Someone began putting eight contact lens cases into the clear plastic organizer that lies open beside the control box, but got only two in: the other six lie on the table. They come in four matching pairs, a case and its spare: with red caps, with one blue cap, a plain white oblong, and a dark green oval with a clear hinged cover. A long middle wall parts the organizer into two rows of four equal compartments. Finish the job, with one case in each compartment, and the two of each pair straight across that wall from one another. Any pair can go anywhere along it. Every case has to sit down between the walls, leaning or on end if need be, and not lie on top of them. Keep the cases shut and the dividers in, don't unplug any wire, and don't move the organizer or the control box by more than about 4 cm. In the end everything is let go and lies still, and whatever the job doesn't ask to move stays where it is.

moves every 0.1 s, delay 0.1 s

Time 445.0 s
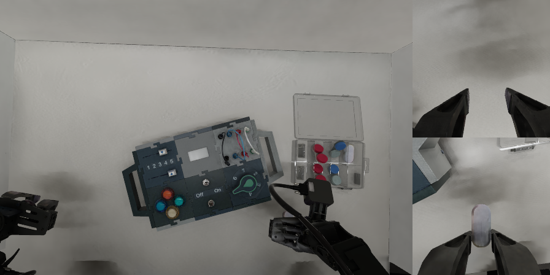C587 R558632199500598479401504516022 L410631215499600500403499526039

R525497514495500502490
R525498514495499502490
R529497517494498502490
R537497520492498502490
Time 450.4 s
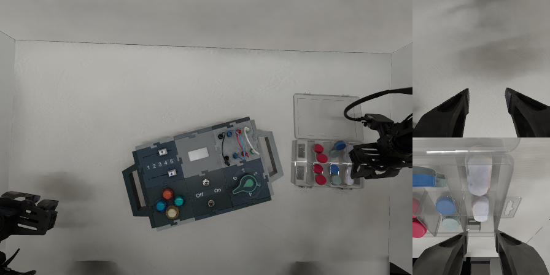C587 R610644228497582443400500504032 L410631215499600500403499526039

R500489501
R498476497
R497464496
R494453489
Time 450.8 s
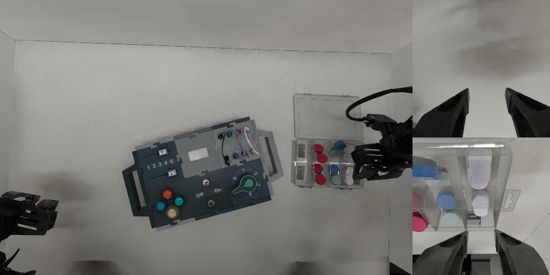C587 R610640228497582442400500504032 L410631215499600500403499526039

R493450482
R493457483
R494465485
R495480489
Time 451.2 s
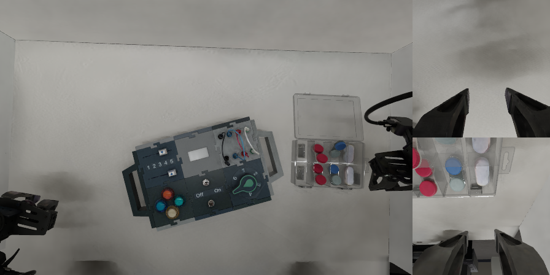C587 R608625224498582443400501505032 L410631215499600500403499526039

R496490493
R497497496
R497498497
R497498497
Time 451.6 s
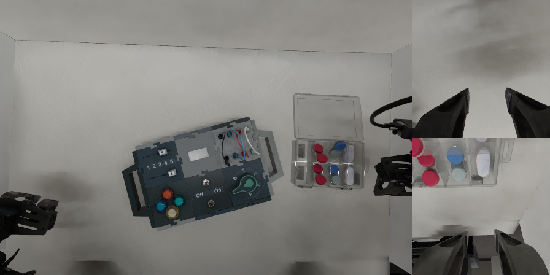C587 R608622222498582443400501505032 L410631215499600500403499526039

R498498497
R499498498
R499499499
hold
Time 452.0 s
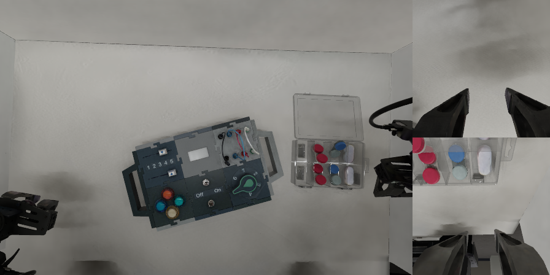C587 R607621222498582443400500504032 L410631215499600500403499526039

hold
hold
hold
hold
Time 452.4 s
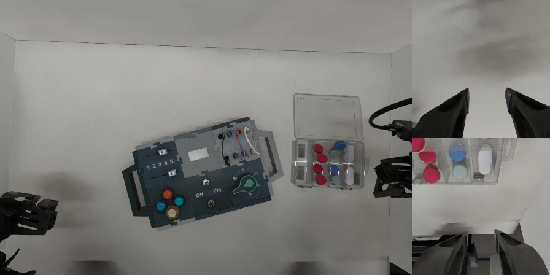C587 R607621222498582443400500504032 L410631215499600500403499526039

hold
hold
hold
hold
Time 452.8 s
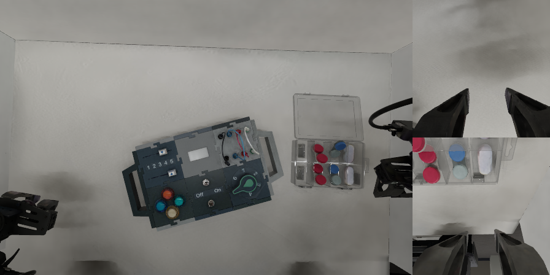C587 R607621222498582443400500504032 L410631215499600500403499526039

hold
hold
hold
hold
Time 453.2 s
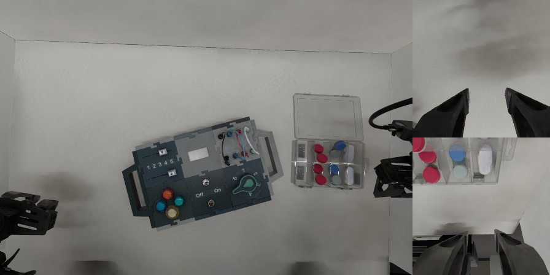C587 R607621222498582443400500504032 L410631215499600500403499526039

done
